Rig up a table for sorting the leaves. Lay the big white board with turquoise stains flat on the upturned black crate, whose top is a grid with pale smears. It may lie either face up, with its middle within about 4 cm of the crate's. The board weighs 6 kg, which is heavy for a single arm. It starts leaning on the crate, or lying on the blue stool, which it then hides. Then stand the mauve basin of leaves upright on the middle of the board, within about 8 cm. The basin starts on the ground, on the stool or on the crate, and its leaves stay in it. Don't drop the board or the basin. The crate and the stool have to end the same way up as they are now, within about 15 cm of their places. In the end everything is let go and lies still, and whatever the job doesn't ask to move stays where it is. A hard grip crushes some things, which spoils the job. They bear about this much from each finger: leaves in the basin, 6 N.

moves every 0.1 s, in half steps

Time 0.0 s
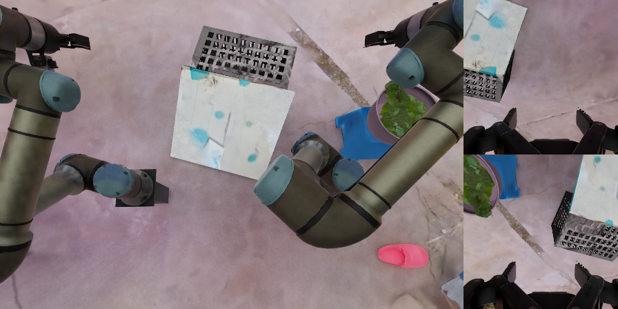C575 R612667386499588547400501496088 L377666383499588548400500497088

R496510499498498502500 L502512500499502496460
R493520497497496505500 L504524499499504494460
R491530498495494507500 L506534499496506493460
R496520499497496505500 L504522499497504497475
R494520499497496505500 L504522501497506495489
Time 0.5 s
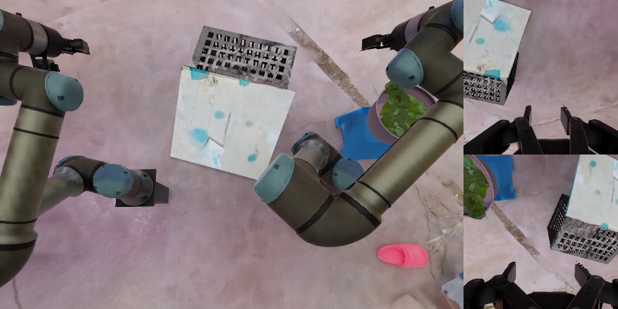C575 R610671385495589546400498493088 L378670382503588547400504500047

R494522499497496505500 L504524501499506494500
R491528498495494507500 L504534501498508492500
R492528500495494507500 L506534501498506492500
R491528498495496507500 L504534501496506493500
R491530498495496505500 L506534501496506493500
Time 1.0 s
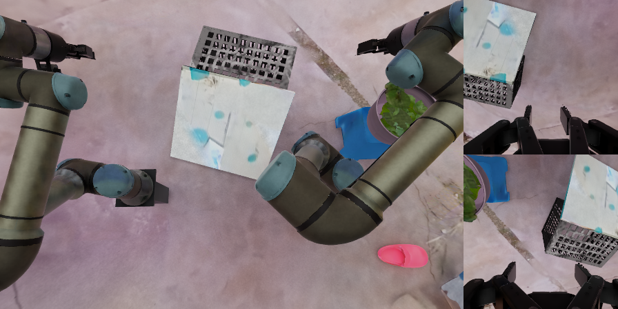C575 R608677385489590543401493490088 L379677382511589545401510505046

R491526498497496505500 L504530501497508495500
R492526500497494507500 L507530503499508494500
R492528500497494507500 L505530503499508494500
R492530500495494507500 L505534503498506492500
R492530500495494507500 L504534501498508492500
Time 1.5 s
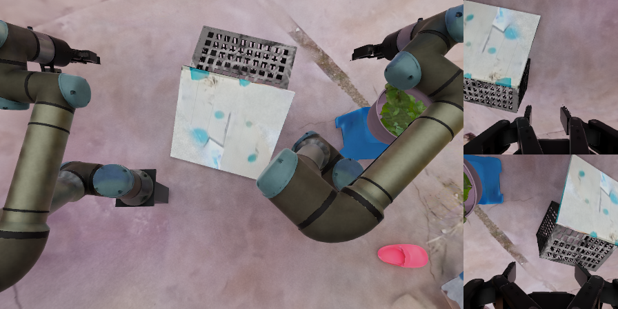C575 R606683385483590540402488486088 L380684383518589543402515510046

R490530500498494509500 L507534503498508492500
R489530498498494509500 L507534503499508494500
R491530498497496507500 L505534503499506494500
R492524500497496505500 L504528501499506494500
R492526500497496507500 L504528501499506494500
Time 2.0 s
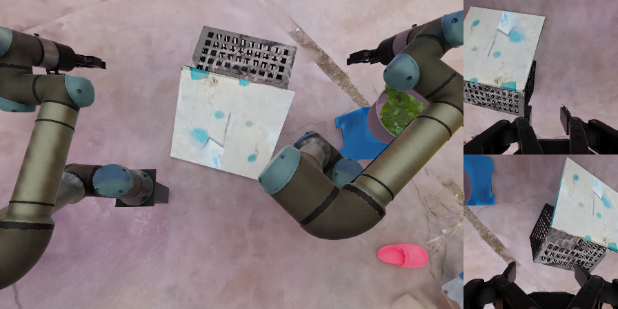C575 R604689385477590537403482482088 L381691383525588541403520516046

R492526500497494507500 L504530501499508494500
R492530500498496509500 L504534501499508494500
R492530500497496507500 L504532501498508492500
R492530500498496509500 L505532503498508492500
R492528500497494507500 L505534503499508494500
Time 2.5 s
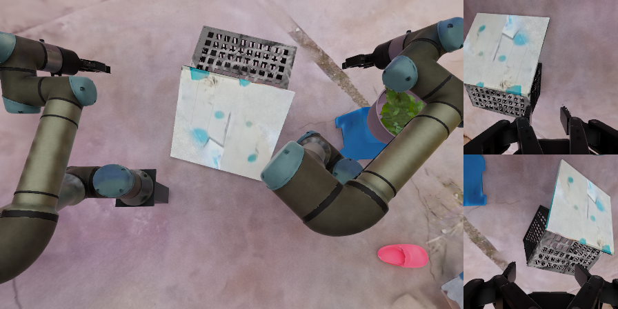C575 R602696385470589534405476479088 L383698384532587538406526521046

R490528500498494509500 L504534501499508494500
R492526500497496507500 L504530501499506494500
R492526500497496507500 L504528501499508494500
R494526501499496506500 L504530501499508494500
R492528502500496508500 L504534499499508494500
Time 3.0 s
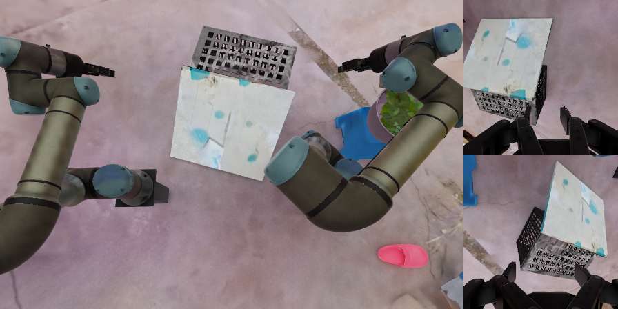C575 R600701385464588532407471476088 L384705384539585535409530527046

R492530502500496508500 L504534499499508494500
R492530500498496509500 L506534501499508494500
R492530500497496507500 L504532501499508494500
R492528500499496506500 L504534501499508494500
R494524501499496506500 L504528499499508494500
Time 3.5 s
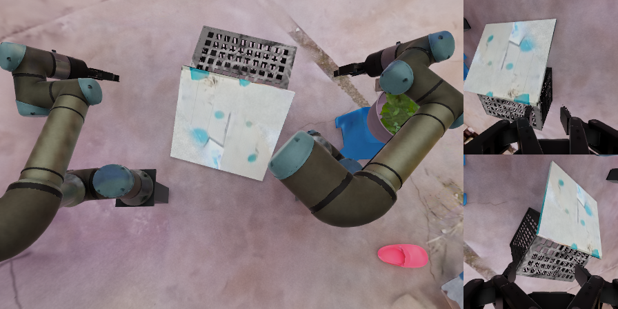C575 R598708385458586530410466473088 L385712384545584532412535532046

R492524502499496506500 L504528499499508494500
R494526501500498508500 L504528499499508494500
R492530500500498508500 L504534499499508494500
R492530500500496508500 L506534499499508494500
R492530500499496506500 L506534499499508494500
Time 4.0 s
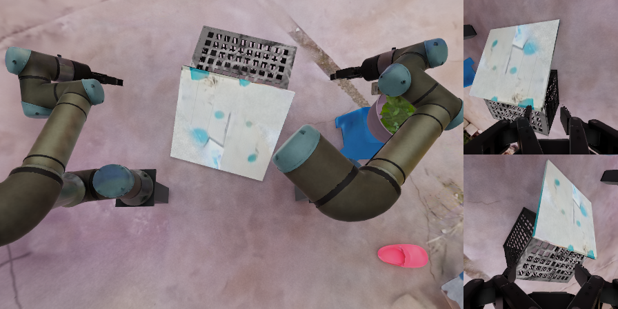C575 R597714385453583528413460471088 L386719384550582528416539537046

R492530500499496506500 L506532499498508492500
R492528500500496508500 L504534499498508492500
R494524501499498506500 L504528499499506494500
R494524501499498506500 L504528499499508494500
R494526499499498506500 L505528497499508494500
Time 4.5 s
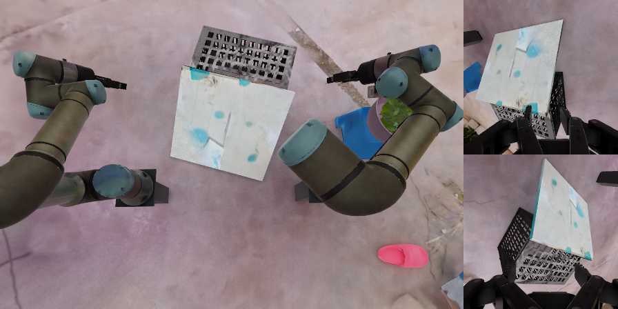C575 R595720385448581527416456469088 L387726383556579524420544542046

R492530500500496508500 L505534497499510494500
R492530500502496508500 L506534499499508494500
R492530500501498506500 L504534499498508492500
R492528500499498506500 L504532499498508492500
R492528500499498506500 L505532497498508492500
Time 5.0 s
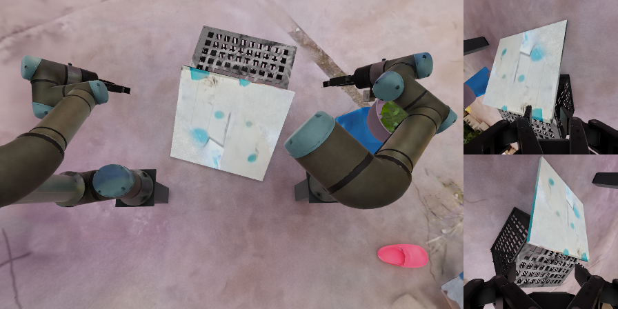C575 R593726385443578526419451467088 L388733383562576519426548547046

R494524499499496506500 L506528499499508494500
R491526498501496506500 L506528499499508494500
R494526499499498506500 L504530499499508494500
R491530498500498508500 L504532499499508494500
R493528497500498508500 L504532501499508494500
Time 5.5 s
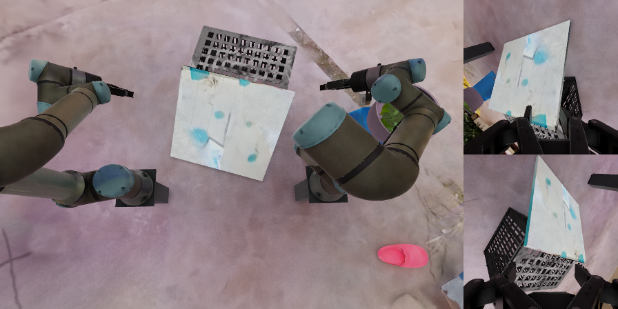C575 R591732384438575524422447466088 L390740383566574514432552551046

R491528498502498508500 L506532501498508492500
R492528500501498506500 L506532501500508492500
R492528500501498506500 L504530499500508492500
R493524497 L504526499501506494500
R491524498501498506500 L504528499499506494500
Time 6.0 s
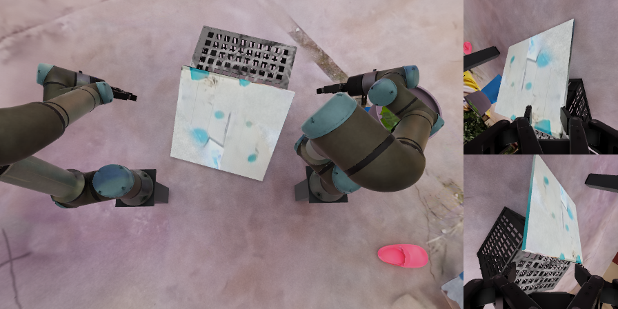C575 R589738384434572524425444464088 L391747382571570509438556554046

R493526497501498506500 L504528501499508494500
R491530496500498508500 L504532501499508494500
R491528496499498506500 L504532501498508492500
R491528496501498506500 L506532501498508492500
R491528498501498506500 L506532501498508492500
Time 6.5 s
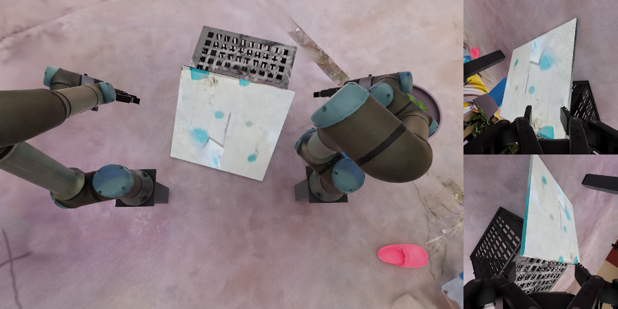C575 R587744383431568523429441462088 L392754382575566504445560557046

R491528496501498506500 L506532501499508494500
R493524497501498506500 L504528501499506494500
R493524495501498506500 L503526503499506494500
R491526496501498506500 L505528503498506492500
R489528494499498506500 L504532501498508492500
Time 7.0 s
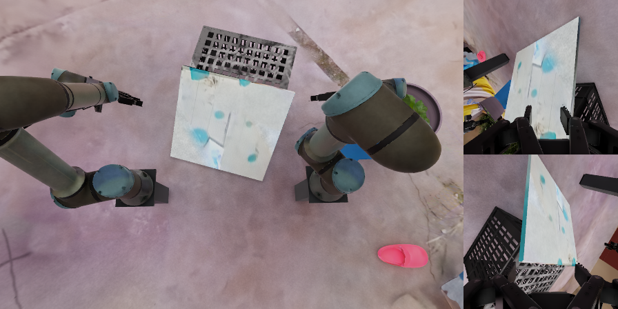C575 R585750382427565522432438461088 L394761382579562499451564559046

R491528494501496506500 L504532501500508492500
R491526494501496506500 L504532501501508494500
R491528494501498506500 L505532503499508494500
R491528494501498506500 L506532501499508494500
R492524493 L504526501499506494500
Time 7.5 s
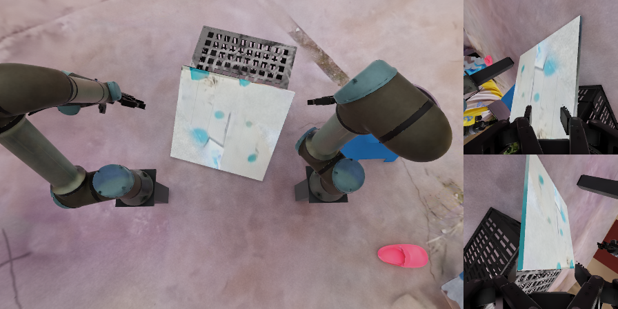C575 R583756381424561521436435458088 L395768382581558493458566562046

R492522493501498506500 L504528501499506494500
R491522494501498506500 L505528503499506494500
R490526492502498508500 L505532503498506492500
R490526492501498506500 L506532501500506492500
R490528492501498506500 L504532501498506492500
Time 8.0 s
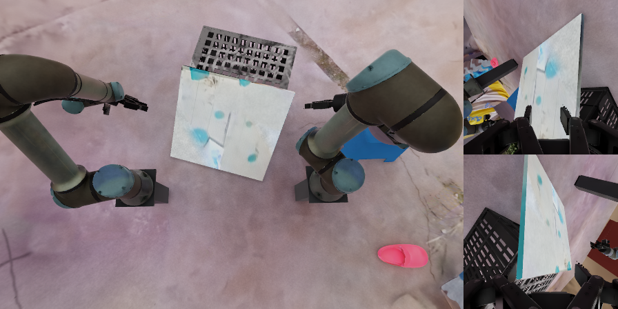C575 R581762379421557520440433457088 L396775383584553489465569563046

R490528492501496506500 L504532501499506494500
R490528490501496506500 L505532503499506494500
R492522491 L506528501501506494500
R492522491501498504500 L504528501501506494500
R492522491501498506500 L504528501499506494500
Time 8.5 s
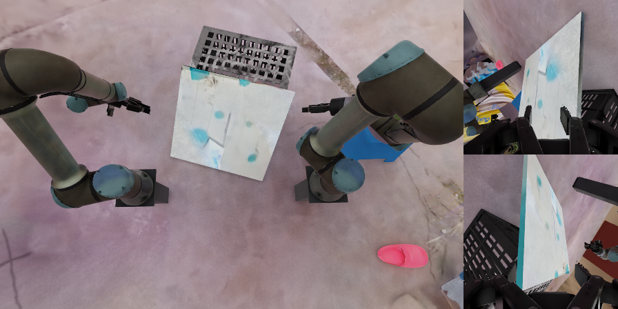C575 R579767377418554519444431455088 L397781383586549485471571565046

R490526490502496508500 L504532501498506492500
R490526490501496506500 L506532501498506492500
R490526490501496506500 L506534501500506492500
R489526488501498506500 L504534501501506494500
R491526488501498506500 L504534501499506494500
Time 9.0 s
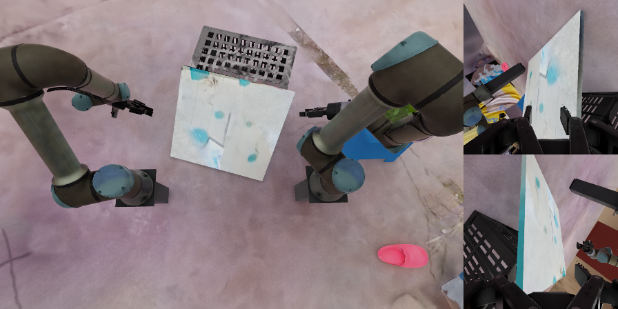C575 R577773375415550517448429452088 L398789383588544480478572565046

R492522491501498504500 L504526501499504494500
R494522491501496504500 L506528501499504494500
R492522490501496506500 L506528501501504494500
R491524488503496505500 L506534501501506494500
R494524489503496505500 L504532501500506492500
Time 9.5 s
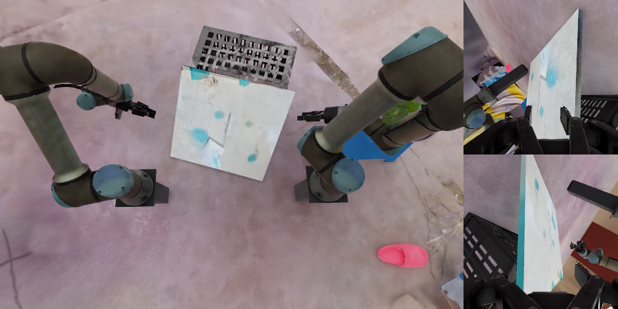C575 R575778373413546516452428450088 L399795383589540477484574566046

R494524489501496506500 L504532501498506492500
R493524487501496506500 L504532501498506492500
R494524489501496506500 L506534499499506494500
R496520491503496503500 L506528499501504494500
R494520491501496504500 L506528499501504494500
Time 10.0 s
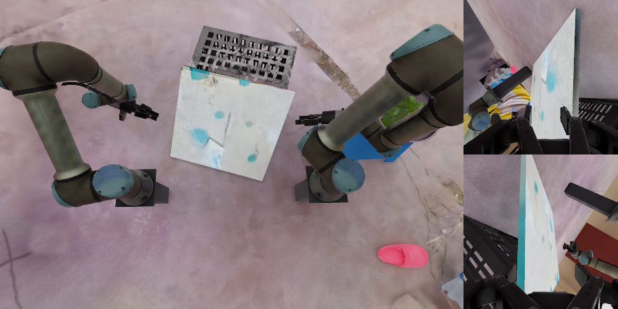C575 R573783370410542513457426448088 L400802382590535473491575566046

R496522489503496503500 L506528501501504494500
R493524487501496506500 L506534501499504494500
R496524489503494505500 L506532499498504492500
R496524489501494506500 L504534499498504492500
R496526489503494505500 L506532499500506492500
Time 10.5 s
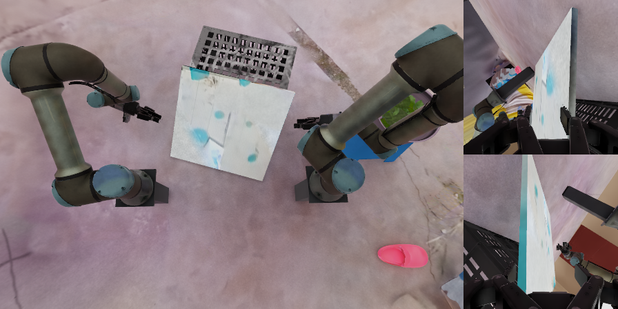C575 R572788368409539511462426445088 L402808382591530470497575566046

R493524487501496506500 L506534499501506494500
R496520491503496503500 L506528499501504494500
R496520489503496505500 L504528499501504494500
R496522489503496505500 L506528501501504494500
R495526487501496506500 L506532501500504492500
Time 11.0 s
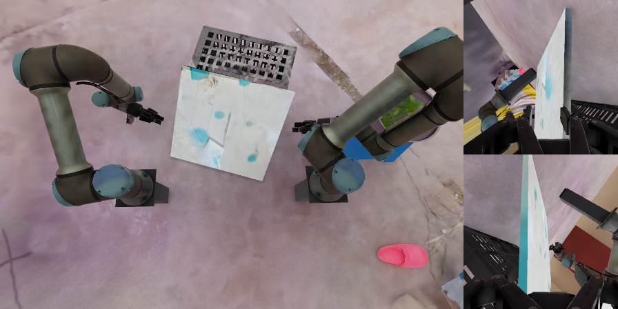C575 R570793365406534508468425442088 L403816382591525466504575566046

R495526487501494506500 L506534499498504492500
R495526487503494505500 L506532499498504492500
R496522489503496505500 L506530499501504494500
R496520491503496503500 L506526499501504494500
R496518491503496503500 L504524499501502494500
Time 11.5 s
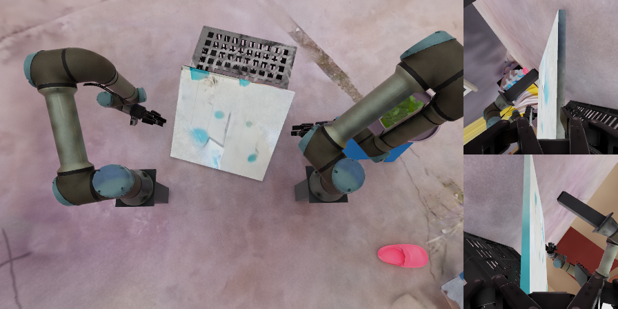C575 R569798362405530505473425440088 L404822382591520464510574566046

R496516493503496503500 L504520499
R496514493 L504520499499502496500
R497514495501498504500 L506518499
R497514495 L506516501501502496500
R497512497 L506514499
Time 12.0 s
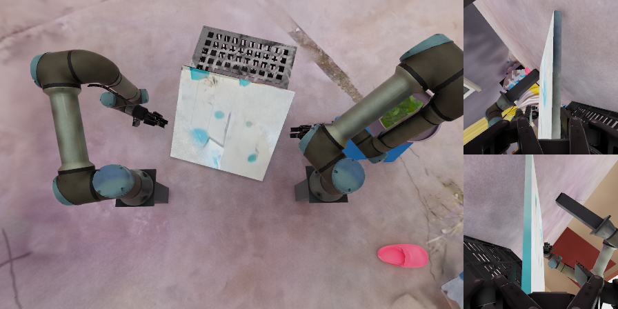C575 R568801361404528504476425438088 L405826382591517463513574566046

R497510497500498502500 L504514499
R497510497 L504514499500502498500
R497510497 L504512499
R495508497500498502500 L504510499
R497508497 L502508498
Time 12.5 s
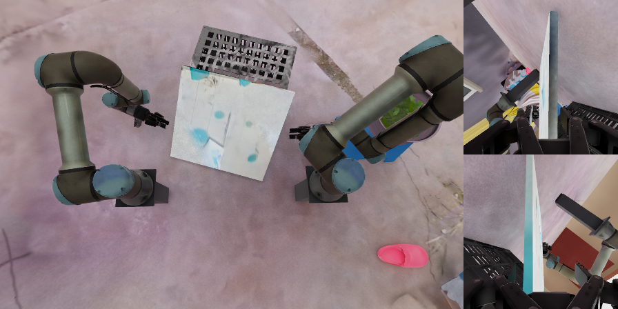C575 R567803360404527503477425438088 L406828382591516462515574566046

R497506497 L502508500500500498500
R498506498 L502508502
R498506498 L502508500
R498506498502498502500 L502508500500502498500
R500506498 L502508500
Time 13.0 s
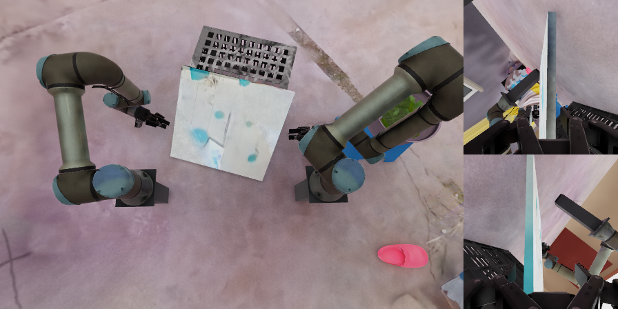C575 R567804360403526502478425437088 L407830382591515461516574566046

R500504498 L502506500
R498504498 L502506498
R498506498 L502506500
R498506498 L502508500500500498500
R498506498 L502506502
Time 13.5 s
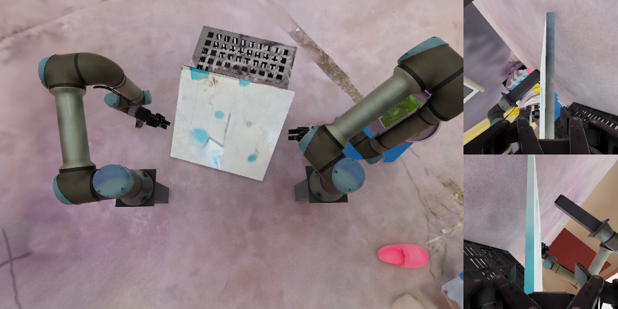C575 R566805359403526502479425437088 L407831382591514461517574566046

R500504498 L502506500
R498504498500498502500 L502506500
R500504498 L502506500502502498500
L502504500
hold
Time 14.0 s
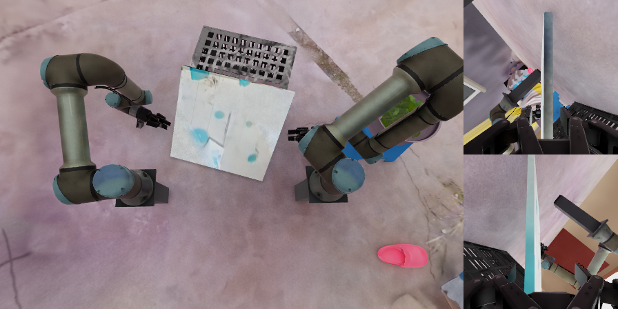C575 R566806359403525501480425437088 L407832382591513460518573566046

hold
hold
R487502499 L510508498
R477504499 L518512496
R471504498 L522512497
R474502502 L520506496
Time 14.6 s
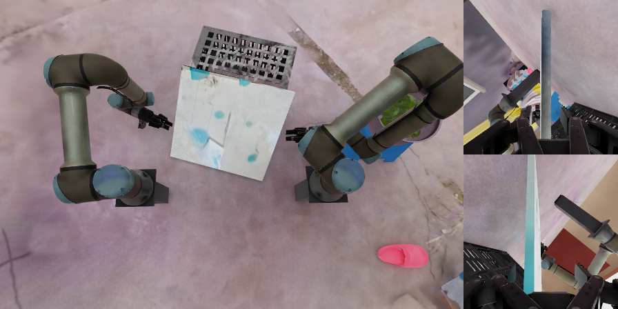C575 R563807359403525501480426436088 L410833381591513460518573566046

R474500503 L519504494
R475498505 L519502494
R478498505 L517500494
R480498502 L516500497
R482500502 L514500497
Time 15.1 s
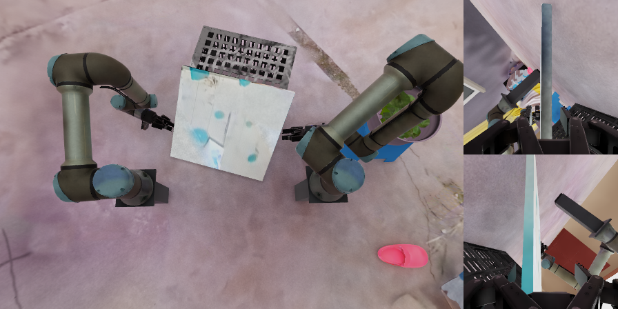C575 R558807360403525501480426436088 L414834380591513460518573566046

R486500501 L508500500
R488498503 L508498498
R488498503 L508498498
R486498503 L512498497
R488500503 L510498500
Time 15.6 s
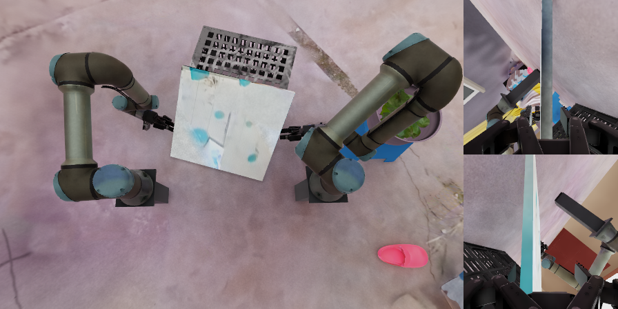C575 R556807361403525501480426436088 L416834379591513460518573566046

R488500501 L508498500
R488500501 L506498501
R490498500 L506498501
R492498500 L506498501
R492498500 L504498501500500502494
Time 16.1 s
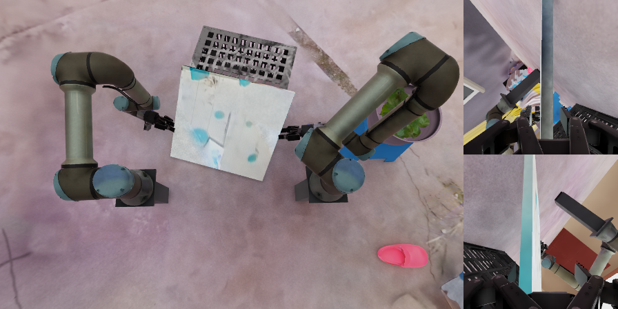C575 R554807361403525501480426436088 L418834379591513460518573566046

R492498500 L502498502500500502494
R492498500 L502498502500500500494
R492498500
R492500500 L502498502
R494498499
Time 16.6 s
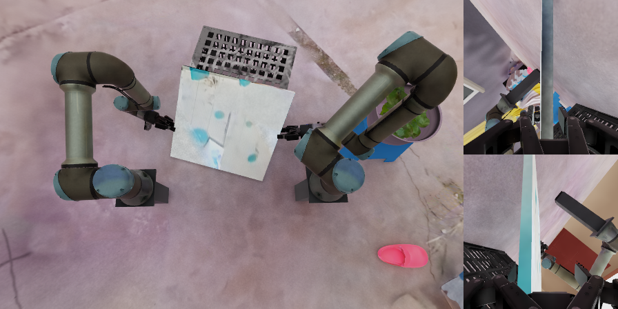C575 R553807362403525501480426436088 L418834379591513460518573566040

R496498499 L504500499500500500491
R497496497 L504500499500500500491
R497496497 L504500499500500500487
R497496497 L502500500500500500495
R500496498 L502500500500500500492
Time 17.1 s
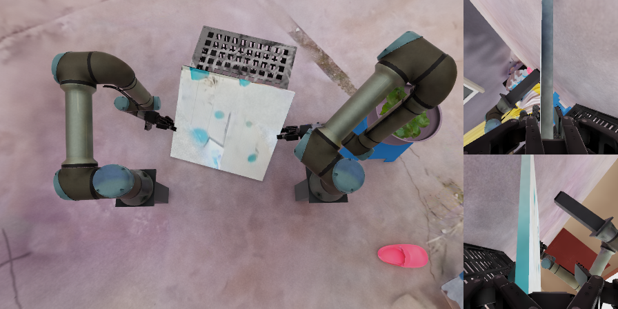C575 R552806361403525501480425437088 L419834379591514460518573566027

R500496498
R500496498 L502500500500500500493
hold
L500500500500500500478
R500498498 L500500500500500500480
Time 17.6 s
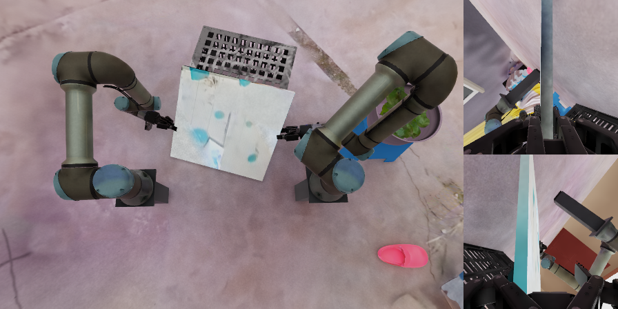C575 R552806361403525501480425437088 L419834379591514460518573566020

R500496498 L500500500500500500481
R500498498 L500500500500500500481
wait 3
R500498498
L500498500
R500496498 L500498498498500500490
R498496498
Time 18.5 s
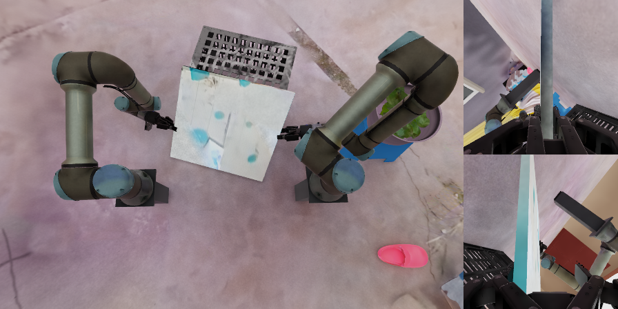C575 R552806361403525501480425436088 L419834378591513460518573565020

R498496498498500500500 L500496500
R498498498
R500496498 L500496500
R499496496 L498496502498498500490
R499496496498500500500 L498494502
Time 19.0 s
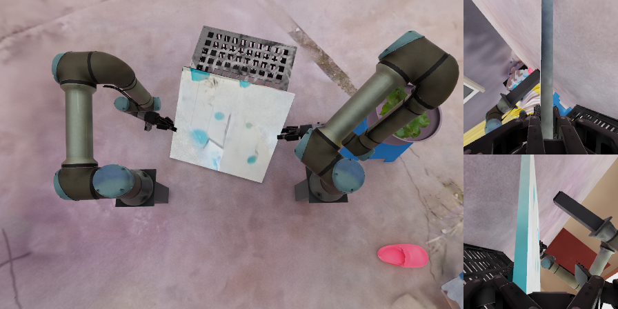C575 R552805360403525501480425437088 L419833378591513460518574564020

L498494502
R498498500 L500494502
R498496500498500500500 L500494502
R500496498 L500494502500500500490
R500496498496500501500 L500494502
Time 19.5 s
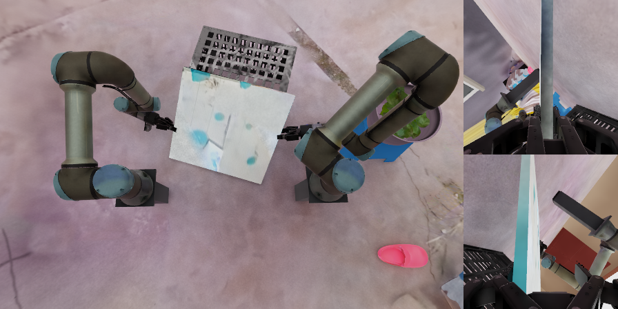C575 R552805360403525501480424438088 L419833377591513460517575564020

R499496496 L498492500498500500490
R498496498 L498492500
R498496498497500503500 L498490498496500501490
R500494498 L500490500
R500500500500500500500 L500500500
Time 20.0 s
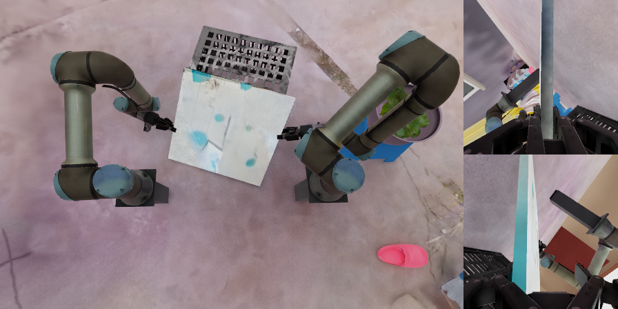C575 R552804359403524500481422440088 L418832376591512460517576562020

R500500500500500500500 L500500500
L498506500
hold
hold
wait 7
R503502505493500504500
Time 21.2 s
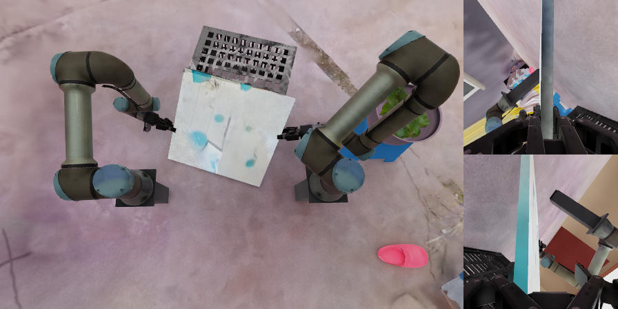C575 R552804360403523500481422440088 L418832376591512460517576562020

R504504511485498505500
R507504515475496509500
R507502513474496512500
R506500511478496511500
R504498507477496509500
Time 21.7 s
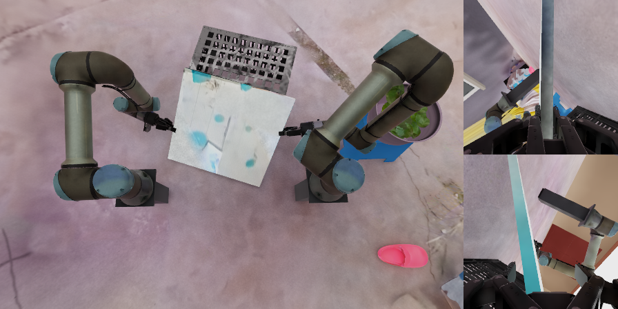C575 R553804362401516495489412454088 L418832376591512460517576562020

R504498507475496509500
R506498509473496510500
R506498507475496509500
R504498507477496509500
R503498505479498509500
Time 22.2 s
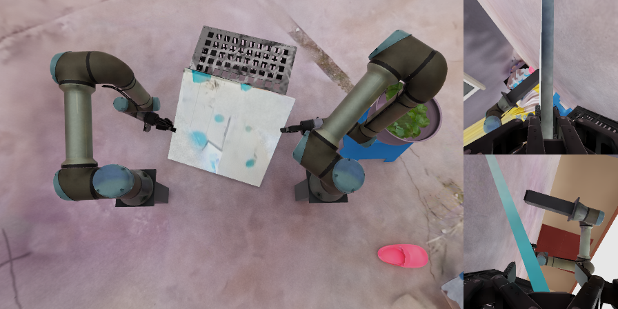C575 R554804364401507490496404472088 L418832376591512460517576562020

R503498505483498508500
R503498505483498508500
R503498505483498508500
R503498503485498507500
R503498503485498505500
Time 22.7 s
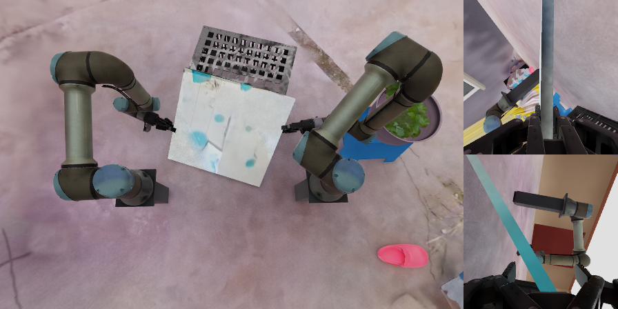C575 R555804366401500488502401484088 L418832376591512460517576562020

R502498502489498504500
R502496502483498506500
R502494502479496509500
R502494500483498508500
R499492496495498503500
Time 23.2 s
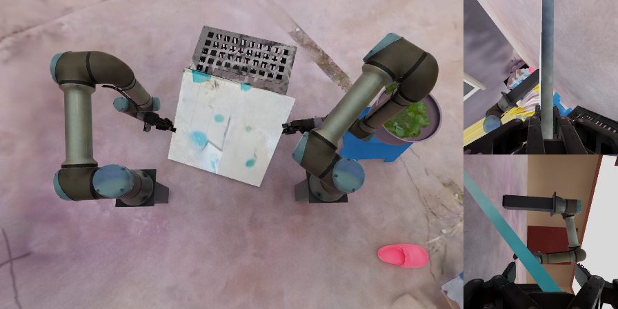C575 R555803366401493486507400497088 L418832376591512460517576562020

R499494494
R500496498
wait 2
R500498498
R499496496 L500498500
R499496494
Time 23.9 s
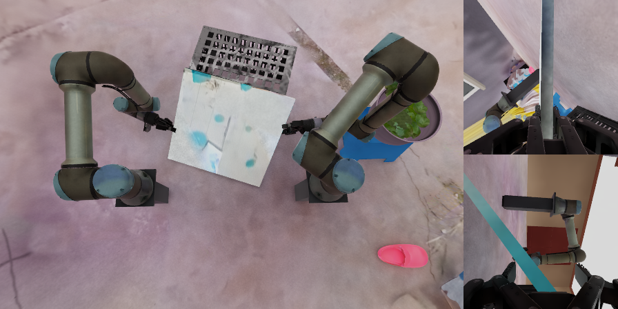C575 R555802365401493486507400496088 L418832376591512460517576562020

R499498494 L498498498
R499500494 L498496498
R498500492 L496496499
R498500492 L498494500
R496498489 L496494501500502502490
